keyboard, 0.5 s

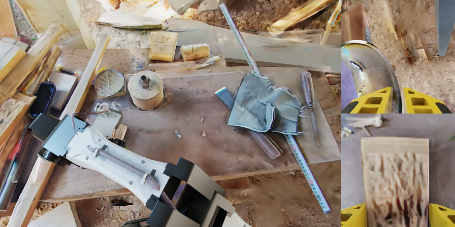R -176 613 170, 8 95 30, 95 2 -31, 57. L 64 694 -22, 64 74 22, -12 38 -92, 9. Camera 645, 0 92 40, 100 0 0

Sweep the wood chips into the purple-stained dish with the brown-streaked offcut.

R> d41 r9 w1 q15 x41 L> x9
